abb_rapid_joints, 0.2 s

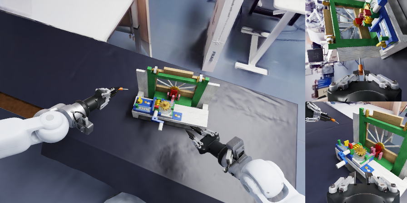R joints 16 13 -64 120 72 -22 -14, 460 -111 186, 48 66 -57, 81 -58 1, 24. L joints -30 -7 87 -125 7 23 1, 532 217 206, 84 -33 -42, -39 16 -91, 10. Camera 198 -45 898, 42 14 -90, 31 -95 0
T_ROB_R: MoveAbsJ [16.1,13.0,-64.1,120.2,72.2,-21.5,-14.2], vmax, fine, tool0;
T_ROB_R: g_MoveTo 24.1;
T_ROB_L: MoveAbsJ [-30.2,-7.3,86.6,-124.6,7.3,23.2,0.6], vmax, fine, tool0;
T_ROB_L: g_MoveTo 10.3;

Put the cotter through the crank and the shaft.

T_ROB_R: g_MoveTo 23.9;
T_ROB_L: MoveAbsJ [-28.6,-6.4,89.8,-124.4,23.4,18.3,-2.7], vmax, fine, tool0;
T_ROB_L: g_MoveTo 0.0;
